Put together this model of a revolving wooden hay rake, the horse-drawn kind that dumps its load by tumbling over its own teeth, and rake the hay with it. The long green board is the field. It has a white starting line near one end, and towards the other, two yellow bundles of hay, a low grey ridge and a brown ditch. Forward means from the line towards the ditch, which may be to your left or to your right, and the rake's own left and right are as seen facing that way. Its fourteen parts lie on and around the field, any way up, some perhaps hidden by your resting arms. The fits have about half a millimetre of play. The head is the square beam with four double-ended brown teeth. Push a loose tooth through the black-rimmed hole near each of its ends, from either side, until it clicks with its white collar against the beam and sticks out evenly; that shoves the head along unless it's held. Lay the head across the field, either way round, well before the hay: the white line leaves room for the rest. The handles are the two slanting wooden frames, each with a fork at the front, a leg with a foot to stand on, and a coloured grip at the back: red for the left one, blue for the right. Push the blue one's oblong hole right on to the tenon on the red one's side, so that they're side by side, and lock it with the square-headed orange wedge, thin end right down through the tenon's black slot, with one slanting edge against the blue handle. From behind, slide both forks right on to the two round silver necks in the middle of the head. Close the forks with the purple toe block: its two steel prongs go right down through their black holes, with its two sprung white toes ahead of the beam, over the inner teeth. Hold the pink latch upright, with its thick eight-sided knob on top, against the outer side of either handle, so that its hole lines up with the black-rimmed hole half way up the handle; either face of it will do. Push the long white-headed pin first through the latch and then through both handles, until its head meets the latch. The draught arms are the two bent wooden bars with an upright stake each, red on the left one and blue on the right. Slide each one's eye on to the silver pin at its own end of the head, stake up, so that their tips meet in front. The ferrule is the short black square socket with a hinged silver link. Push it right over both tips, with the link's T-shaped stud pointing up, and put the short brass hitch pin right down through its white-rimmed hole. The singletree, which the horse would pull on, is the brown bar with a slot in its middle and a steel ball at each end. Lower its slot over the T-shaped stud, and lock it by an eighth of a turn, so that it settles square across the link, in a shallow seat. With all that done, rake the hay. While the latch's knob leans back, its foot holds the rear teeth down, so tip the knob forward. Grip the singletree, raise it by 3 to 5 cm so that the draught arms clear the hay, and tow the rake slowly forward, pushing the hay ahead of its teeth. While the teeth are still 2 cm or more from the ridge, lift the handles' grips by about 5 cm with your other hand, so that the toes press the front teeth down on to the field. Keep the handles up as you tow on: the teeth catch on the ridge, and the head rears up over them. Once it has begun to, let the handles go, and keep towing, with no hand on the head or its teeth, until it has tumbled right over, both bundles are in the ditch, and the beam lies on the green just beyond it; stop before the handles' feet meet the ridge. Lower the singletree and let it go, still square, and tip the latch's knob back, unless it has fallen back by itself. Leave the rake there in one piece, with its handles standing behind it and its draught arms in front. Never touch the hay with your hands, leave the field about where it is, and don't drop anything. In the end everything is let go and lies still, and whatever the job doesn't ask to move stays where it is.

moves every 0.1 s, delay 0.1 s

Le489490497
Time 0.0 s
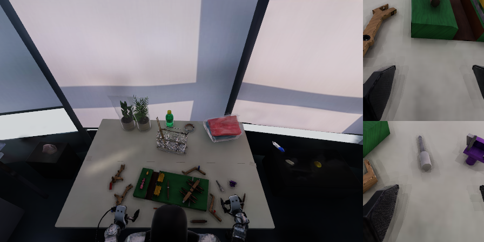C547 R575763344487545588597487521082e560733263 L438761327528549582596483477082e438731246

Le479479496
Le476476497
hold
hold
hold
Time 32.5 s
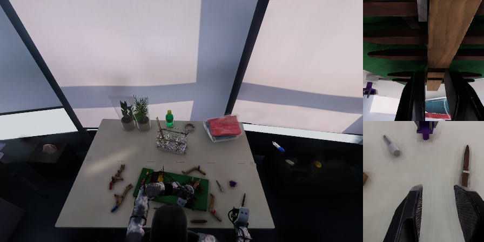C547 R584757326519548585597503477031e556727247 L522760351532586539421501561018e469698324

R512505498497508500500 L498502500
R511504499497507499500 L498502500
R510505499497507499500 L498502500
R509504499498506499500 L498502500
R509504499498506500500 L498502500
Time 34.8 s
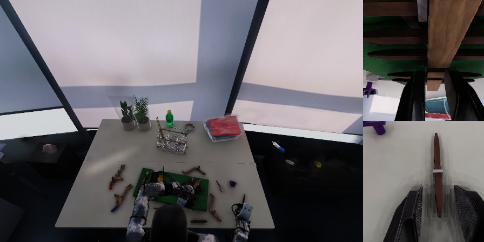C547 R596768331536553577590502457031e557734258 L522760351532586539421501561018e469698324

R500500501500499499468 L498502500
R500499501500499499481 L498502500
R500499501500499499494 L498502500
R500499501500499499494 L498502500
R500499501501500500494 L498502500
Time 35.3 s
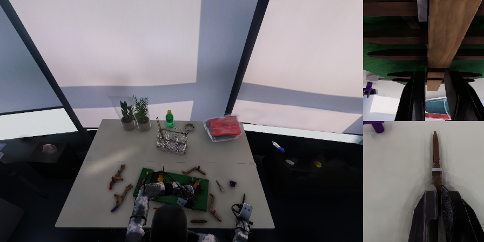C547 R596768332536552577590501457006e557733258 L522760351532586539421501561018e469698324

R497488501500495500494 L498502500
R493477502500490500494 L498502500
R486477503500484500494 L498502500
R481486503501481502494 L498502500
R478492505501479502494 L498502500
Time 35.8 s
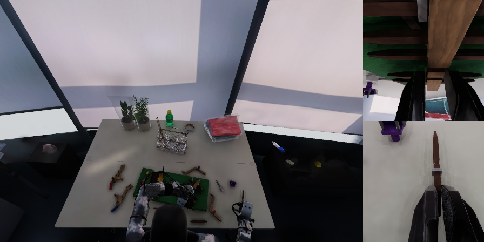C547 R593762333526552581595499470006e560730257 L522760351532586539421501561018e469698324

R477493506502478501494 L498502500
R477496507501479501494 L498502500
R477497508501479501494 L498502500
R477497509500479500494 L498502500
R476497510500479500494 L498502500
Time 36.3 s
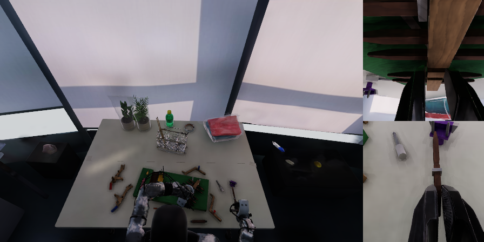C547 R583759336497551586600502503006e564726257 L522760351532586539421501561018e469698324

R476496511501479500494 L498502500
R476497511501479500494 L498502500
R477497510501479500494 L498502500
R477497509500478500494 L498502500
R477498508500479500494 L498502500
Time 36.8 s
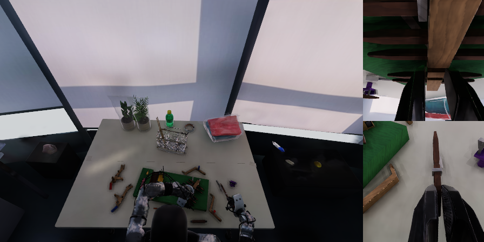C547 R572757341469549581594501535006e567725263 L522760351532586539421501561018e469698324

R477498508500479500494 L498502500
R476499507501479500494 L498502500
R477499506501479500494 L498502500
R477502505500479499494 L498502500
R480504504499481499494 L498502500
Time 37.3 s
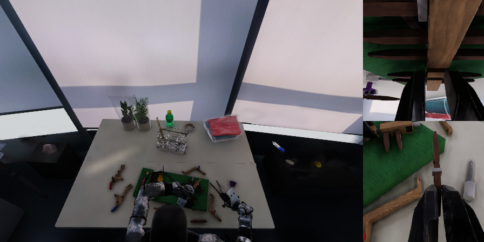C547 R561756345444548568577500564006e569724272 L522760351532586539421501561018e469698324

R485504503499486499494 L498502500
R490505503499492499494 L498502500
R491504504499495499494 L498502500
R492503505500496500494 L498502500
R492503505500497501494 L498502500
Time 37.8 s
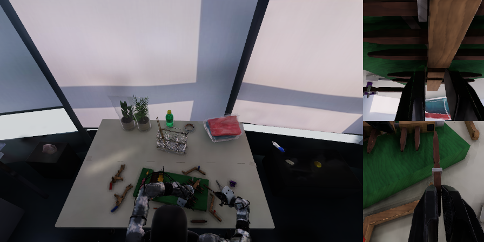C547 R555758347434551556565500576006e569725279 L522760351532586539421501561018e469698324

R493503505500498501494 L498502500
R493502506500498500494 L498502500
R493501506501498500494 L498502500
R495500504 L498502500
R498499503 L498502500
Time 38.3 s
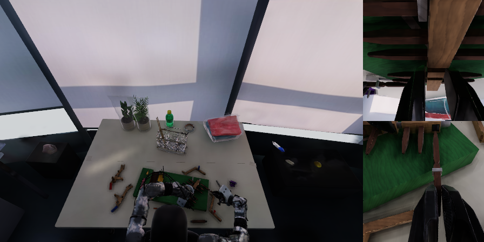C547 R552760348432551553562500579006e568726281 L522760351532586539421501561018e469698324

R500497503 L498502500
R499497503 L498502500
R499497503 L498502500
R499497503 L498502500
R499497503 L498502500
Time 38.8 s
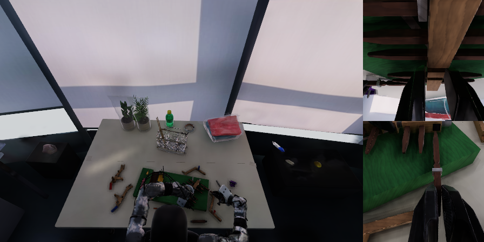C547 R552760348432551553561500579006e567726281 L522760351532586539421501561018e469698324

R499498501 L498502500
R500499501 L498502500
L498502500
R498500502 L498502500
R495500503501501500494 L498502500
R494500504 L498502500
R493500504 L498502500
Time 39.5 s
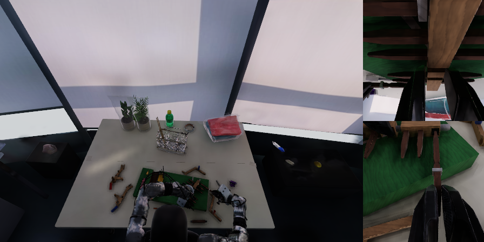C547 R551759349432550554562499579006e567726282 L522760351532586540421501561018e469698324

R494502503 L499502500
R493501504 L498502499
R494501505 L498502499
R493500505 L498502499
R493500505 L498502499
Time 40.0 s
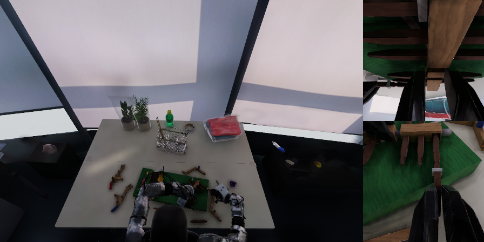C547 R549760351432550554562500578006e567727283 L522760351532586540421501561018e469698324

R492500505 L498502499
R493500505 L498502499
R493500505 L498502499
R493499505 L498502499
R493499505 L498501499
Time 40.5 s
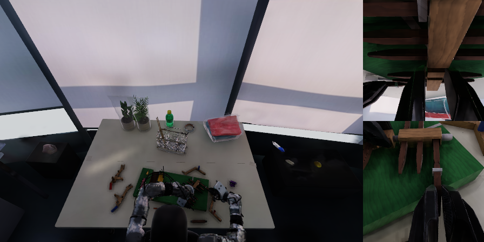C547 R546760353432550554562500578006e566727284 L522760351532586540421501561018e469698324

R492499505 L498502499
R492500506 L498502499
R492500505 L499502499
R493500505 L498501499
R493500505 L498501499
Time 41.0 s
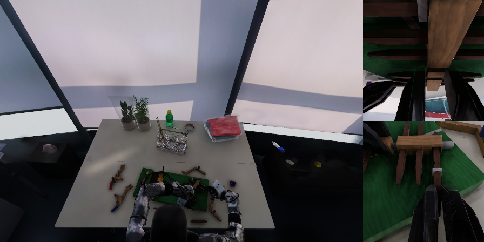C547 R544760355432550554562500578006e565728286 L522760351532586540421501561018e469698324

R493500505 L499502499
R493500505
R492500505
R492500505
R492500505500499500494
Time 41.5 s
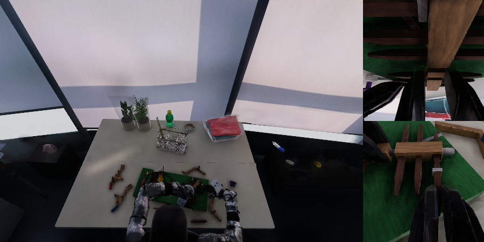C547 R541760357432550554562500578006e564728287 L522760351532586540421501561018e469698324

R492500505
R493500505
R494500505
R493500505
R493500505
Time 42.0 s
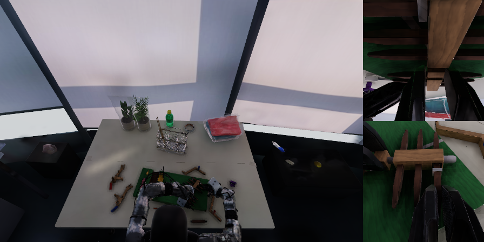C547 R539760359432550554562500578006e563728289 L522760351532586540421501561018e469698324

R495500503
R497500502
hold
hold
hold
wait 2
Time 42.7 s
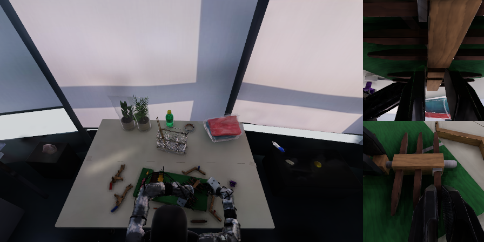C547 R538760360432550554562500579006e562729290 L522760351532586540421501561018e469698324

hold
L499501499
R499500500501500500514 L499501499
R499500499500500500509 L499501498
R499499499500500500506
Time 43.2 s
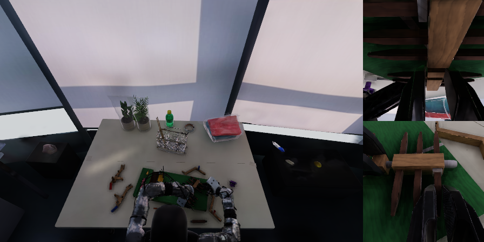C547 R538760360432550554562499578011e562729290 L522760352532586540420501561018e469698324

hold
hold
R501501498
R505496496
R510491493
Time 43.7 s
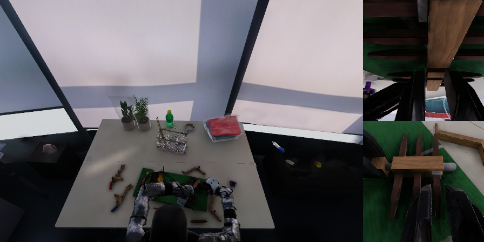C547 R537760360432550554562498579014e563728290 L522760352532586540421501561018e469698324

R516482490500500500506
R519475488500501500506
R522470493503500495500
R523469498506499491500
R525469502507499487500
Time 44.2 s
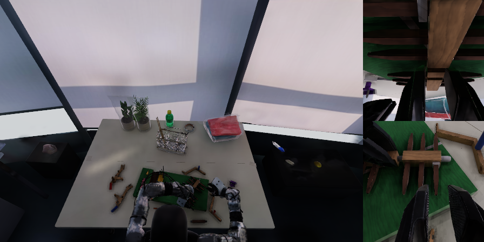C547 R544752355433553553560496580019e568724286 L522760352532586540421501561018e469698324

R526470502507499486500
R527470502507499485500 L500490500500496500490
R527470502508498485500 L500479500500491500490
R519478503506499490500 L502479500500485498490
R510487504505500495500 L506482502501481496490
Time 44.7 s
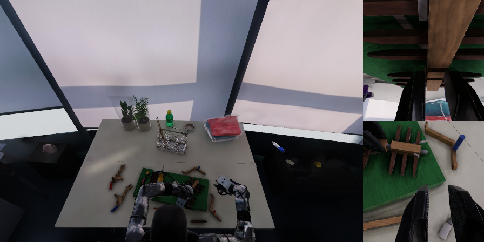C547 R554740354441561554554479582019e572716285 L520759350526588540418498557018e469697324

R505495504503502498500 L507487504502478496490
R506495504502502498500 L506490502501478496490
R505496503502502499500 L506490502501477496490
R506497503 L504490504501477496490
R504498503 L505501503501482496490
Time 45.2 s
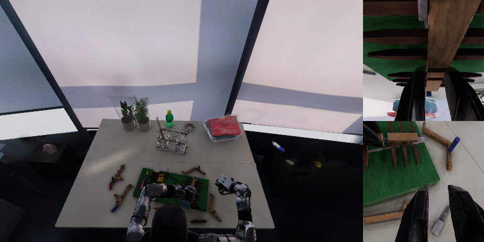C547 R555738355442561555552476582019e573715285 L521756350513587547405497531018e472698324

R503499502 L503511504501487496490
R501499501 L503512505502493497490
L502508507503496498490
L502502507503498498490
L502501505502499498490
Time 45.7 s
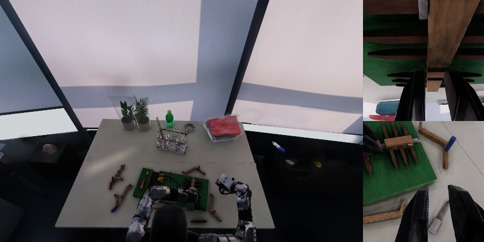C547 R556738356443560556554475581020e573715285 L521760350509587548402499519018e475702323

L500501503501499499514
L500501503501499499514
L500500502501499499512
L503497503
L503497502
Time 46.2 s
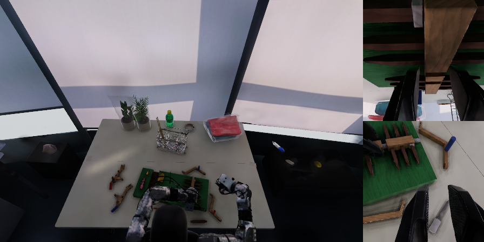C547 R556738356443560556554475581020e573715285 L521761350508587549402499518031e475703322

L502498502
L502498501
L501492497
L501486494
L500488495
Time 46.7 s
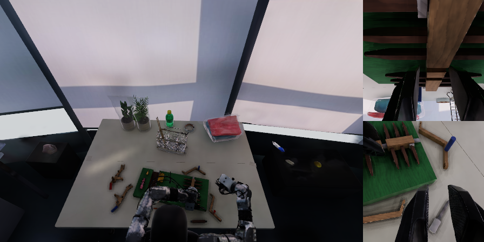C547 R556738356443560556554475581020e573715285 L521760351509586550402500518031e475702323

L500489495499500500506
L499489495499499500506
L499487495
L499489495
L499490496
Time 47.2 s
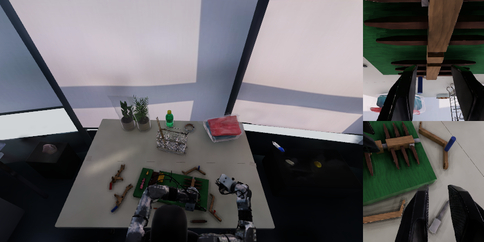C547 R556738356443560556554475581020e573715285 L521755349509586550402500518036e474699323

L499491497
L499491497
L499492497
L499494498
L500497499
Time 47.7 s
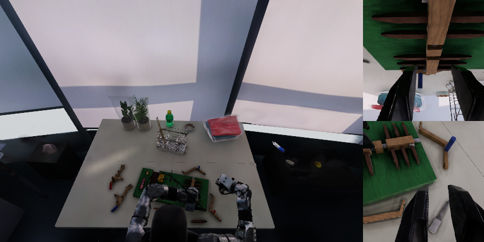C547 R556738356443560556554475581020e573715285 L521752347509586550402500518036e473698323

L500498500
L500498500
hold
hold
hold
